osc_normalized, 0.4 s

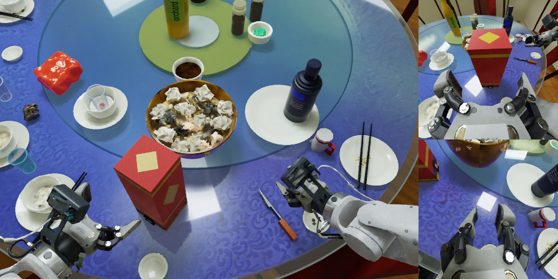R 452 -175 123, 77 42 -48, 55 -83 14, 38. L 414 218 255, 70 -68 -21, -70 -72 0, 126. Camera 137 77 900, 51 -9 -85, -18 -98 0

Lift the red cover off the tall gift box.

[-0.284, -0.004, -0.150, -0.090, 0.256, 0.154, 0.40, 0.000, 0.001, -0.002, 0.004, 0.000, 0.001, -1.00]
